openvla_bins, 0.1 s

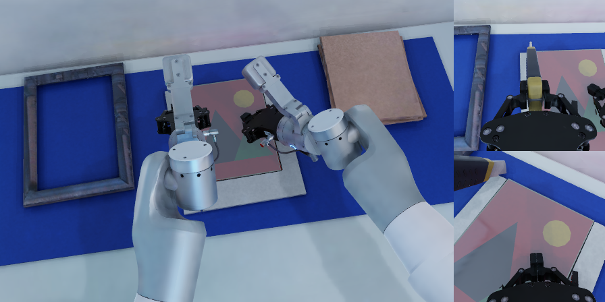R 39 -62 1147, -51 -18 84, 73 -62 31, 0. L -79 -72 1042, -13 -42 90, 99 -15 8, 19. Camera 1013, 0 -46 -89

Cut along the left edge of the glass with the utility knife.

128 128 128 128 128 128 2 126 129 128 128 127 128 0
